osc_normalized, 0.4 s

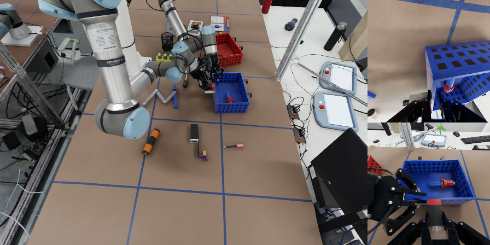R 506 -214 100, 53 4 -85, 9 -100 1, 35. L 555 -172 83, 22 -65 -73, 97 10 21, 21. Camera 416 -1124 1014, -3 58 -82, 100 6 1

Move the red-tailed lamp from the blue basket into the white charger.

[-0.084, -0.005, 0.003, 0.000, 0.000, 0.000, 1.00, -0.003, -0.001, 0.001, -0.002, 0.003, -0.002, 0.54]
